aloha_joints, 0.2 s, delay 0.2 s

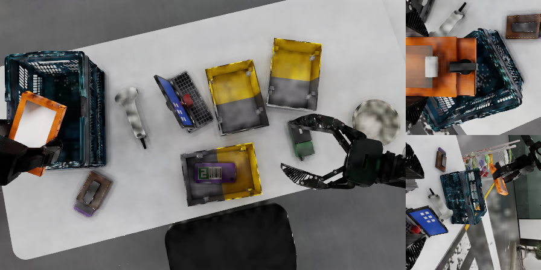R joints 20 -53 0 -126 -35 14 32, 388 -141 308, 49 80 -34, 85 -52 0, 76. L joints -99 59 -96 -97 -97 -69 -6, 531 333 309, 37 -1 -93, 58 78 23, 77. Camera 384 24 853, 11 -2 -99, -25 -97 -1
[-1.735, 1.037, -1.670, -1.694, -1.691, -1.205, -0.099, 0.80, 0.351, -0.922, 0.004, -2.202, -0.617, 0.252, 0.555, 0.78]

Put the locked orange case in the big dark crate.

[-1.697, 1.025, -1.707, -1.577, -1.823, -1.071, 0.000, 0.37, 0.351, -0.922, 0.004, -2.202, -0.617, 0.252, 0.555, 0.79]
